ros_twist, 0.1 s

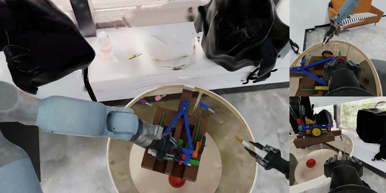R 560 -261 70, 34 83 -44, 93 -37 2, 32. L 382 -25 196, 9 -71 -70, -99 -12 0, 19. Camera 129 17 1232, 37 15 -92, 39 -92 0

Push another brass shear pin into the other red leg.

right_twist: {linear: {x: 0.000, y: 0.000, z: 0.000}, angular: {x: 0.00, y: 0.00, z: 0.00}}
right_gripper: {position: 0.032}
left_twist: {linear: {x: 0.000, y: 0.000, z: 0.000}, angular: {x: 0.00, y: 0.00, z: 0.00}}
left_gripper: {position: 0.015}
